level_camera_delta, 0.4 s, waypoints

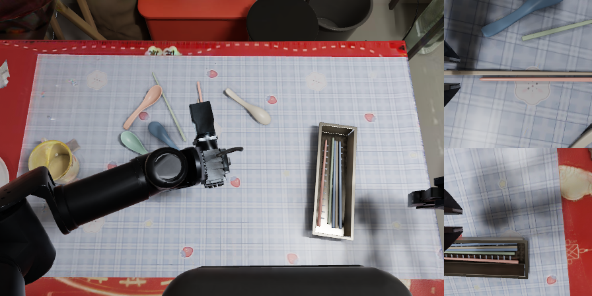R 405 727 106, -26 97 4, -95 -26 14, 15. L -29 855 209, -3 98 17, 98 0 18, 24. Camera 908, 0 96 29, 100 0 0

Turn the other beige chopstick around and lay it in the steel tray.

R500500500500500500501 L497535503500500500501
